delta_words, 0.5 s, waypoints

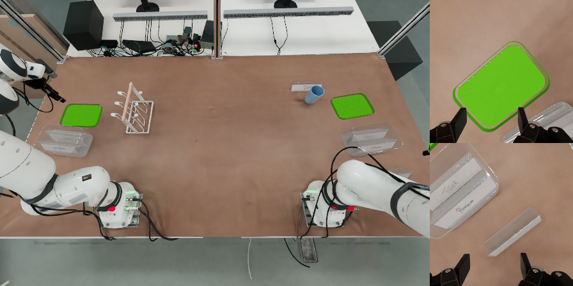R 926 692 191, -1 100 2, 86 2 -50, 69. L -859 760 556, 0 100 1, 75 1 -66, 70. Camera 936, -1 94 35, 100 1 0

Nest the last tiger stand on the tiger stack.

R right 9 down 75 near 18 tipnear 1 cw 26 open 1 L left 3 down 28 away 51 tipnear 1 cw 25 close 1
